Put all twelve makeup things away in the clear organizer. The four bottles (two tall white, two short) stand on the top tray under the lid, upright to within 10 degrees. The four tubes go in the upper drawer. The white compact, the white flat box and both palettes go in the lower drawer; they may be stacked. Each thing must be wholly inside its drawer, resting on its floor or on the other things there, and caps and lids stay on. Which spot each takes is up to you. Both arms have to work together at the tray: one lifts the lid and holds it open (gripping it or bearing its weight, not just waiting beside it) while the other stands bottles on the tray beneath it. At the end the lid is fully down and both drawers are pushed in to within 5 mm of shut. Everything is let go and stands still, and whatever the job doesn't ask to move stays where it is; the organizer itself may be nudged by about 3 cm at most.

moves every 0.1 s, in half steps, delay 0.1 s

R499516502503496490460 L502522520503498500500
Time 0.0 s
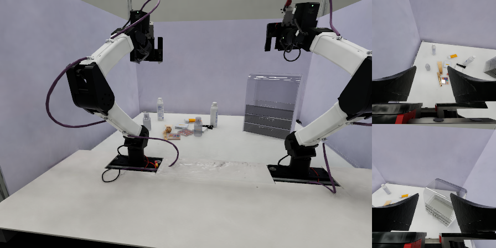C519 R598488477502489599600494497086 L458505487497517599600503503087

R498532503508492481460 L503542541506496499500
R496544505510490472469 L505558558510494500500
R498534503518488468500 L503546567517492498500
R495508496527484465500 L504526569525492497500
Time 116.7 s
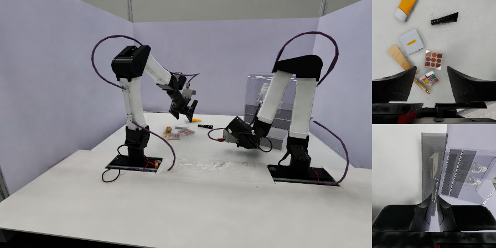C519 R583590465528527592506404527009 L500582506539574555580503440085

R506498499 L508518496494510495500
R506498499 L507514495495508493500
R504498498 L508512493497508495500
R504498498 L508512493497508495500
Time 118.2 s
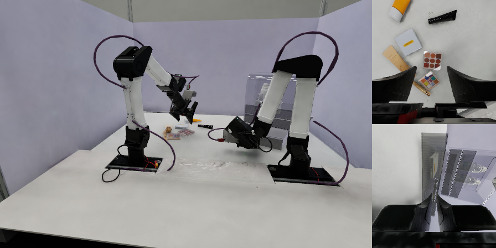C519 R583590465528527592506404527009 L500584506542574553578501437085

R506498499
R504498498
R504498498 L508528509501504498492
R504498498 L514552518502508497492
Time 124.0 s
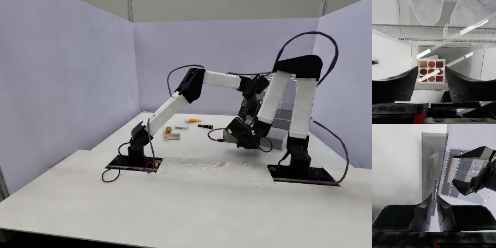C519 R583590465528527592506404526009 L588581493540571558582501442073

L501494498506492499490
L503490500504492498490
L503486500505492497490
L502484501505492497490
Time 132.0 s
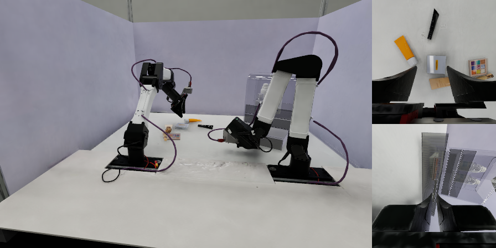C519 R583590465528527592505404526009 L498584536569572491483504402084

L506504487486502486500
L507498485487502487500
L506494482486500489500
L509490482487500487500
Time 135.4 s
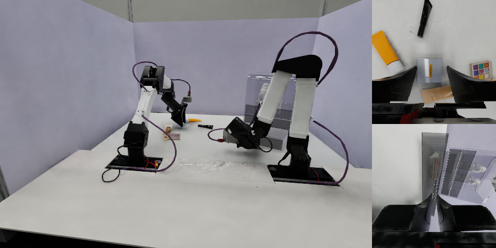C519 R583590465528527592505404526009 L500598531572567484482496402084

L521510496502498494500
L513508493
L512504492
L510504487
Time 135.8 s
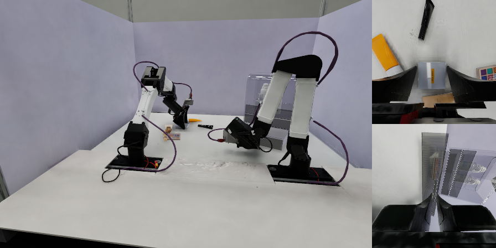C519 R583590465528527592505404526009 L502600532574566486482499402083

L508506483493498499500
L505506481492498501473
L503506480492498501473
L502506481492498501480
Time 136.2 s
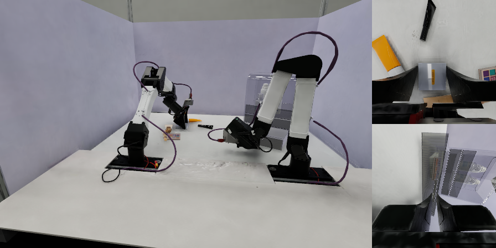C519 R583590465529527592505404526009 L502600533574566487482500402072

L503506480492498501485
L503506480492500501485
L503506480492500501485
L502466484493500502490
L500426490495500503490
L526398470498494503490
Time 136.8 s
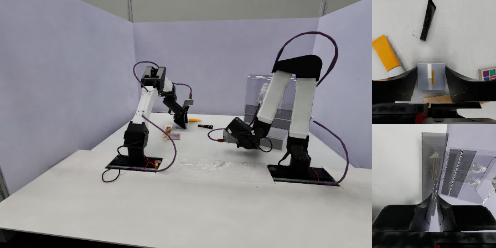C519 R583590465529527592505404526009 L502599532574566486482499402072

L552380454500490503490
L567398431496486502490
L581410426498484499490
L579430435498482499490
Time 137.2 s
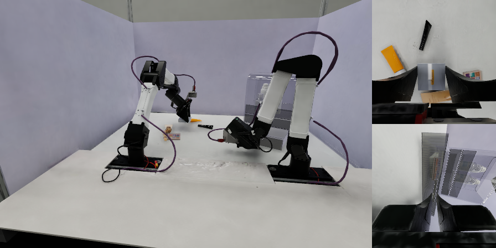C519 R583590465529527592505404526009 L512584523574566488485498401072

L553458458498482499490
L550462466500480500490
L552462467501478498490
L562454454503478500490
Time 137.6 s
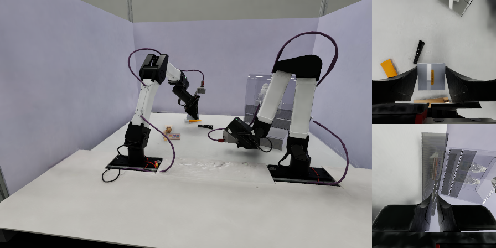C519 R583590465529527592505404526009 L520581516574567491492496400072

L557448463504482498490
L563444463505482497490
L559448465505480497490
L559456458502476497490
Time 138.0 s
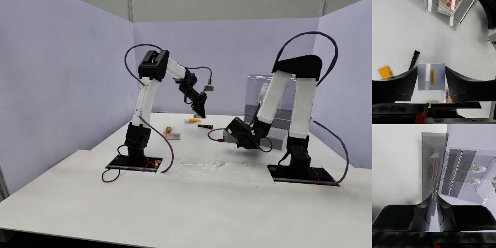C519 R583590465529527592505404526009 L529576510575566495496497400072

L549458467502480497490
L560456466504480495490
L565456470507478495490
L570460466505476497490
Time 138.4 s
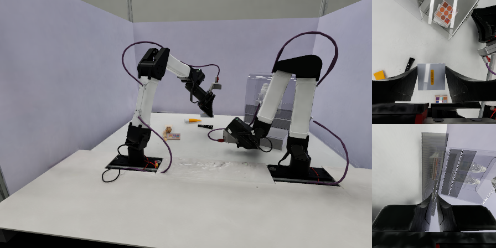C519 R583590465529527592505404526009 L538573503574567498501496400072

L557462473507478495490
L564462474506480492490
L566464478506478492490
L576466478506476492490
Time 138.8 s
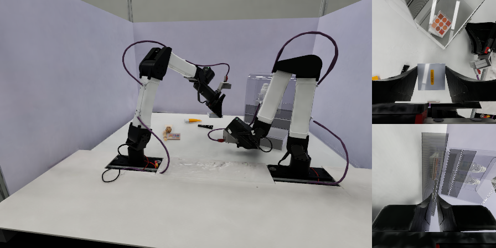C519 R583590465529527592505404526009 L548572496574568502506496400072

L565466485508478493490
L575468486507478491490
L583472495507478491490
L597474500509476489490
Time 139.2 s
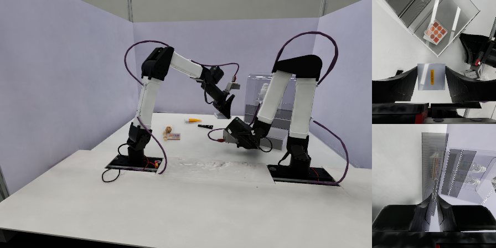C519 R583590465529527592505404526009 L557571489573568506511496401072

L583480507509478489490
L584486503507478491490
L588486498507478491490
L602480497509478489490
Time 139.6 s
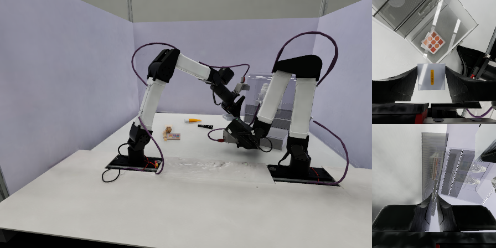C519 R583590465529527592505404526009 L568573487572569511517497402072

L584480503507478488490
L585482496507480488490
L587482497507478488490
L601478498507476488490
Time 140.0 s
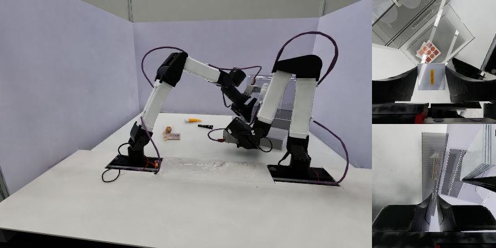C519 R583590465529527592505404526009 L582574484572568516523499403072

L583480502507478488490
L582486493505480491490
L578490488503480492490
L587486490505478491490
